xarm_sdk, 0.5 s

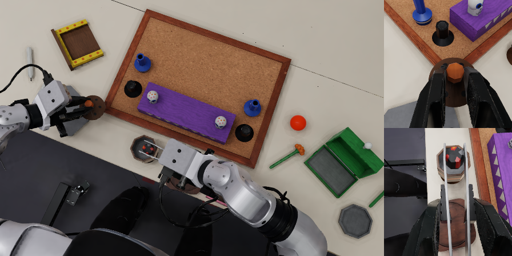R 222 21 126, 6 66 -75, 100 -6 2, 31. L 269 255 94, 62 -53 -58, -64 -77 2, 17. Camera 147 -46 849, 21 8 -97, 37 -93 0
right.set_servo_cartesian([222.4, 21.4, 125.6, 178.4, -41.5, 87.5])
right.set_gripper_position(325)
left.set_servo_cartesian([268.8, 255.0, 93.9, 178.4, -54.6, -38.8])
left.set_gripper_position(175)

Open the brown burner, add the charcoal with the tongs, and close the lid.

right.set_servo_cartesian([226.5, 39.5, 128.6, 178.4, -37.1, 91.0])
right.set_gripper_position(189)
left.set_servo_cartesian([268.8, 255.0, 93.8, 178.2, -54.6, -38.6])
left.set_gripper_position(0)
